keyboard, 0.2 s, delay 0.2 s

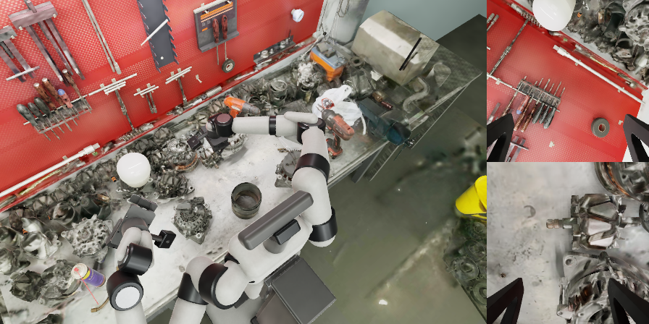R -94 1056 706, -3 100 0, -54 -1 84, 69. L -289 778 301, -47 62 63, -48 42 -77, 89. Camera 1232, 2 86 51, 100 -2 0

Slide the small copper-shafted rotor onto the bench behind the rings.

R> a5 f2 w7 e1
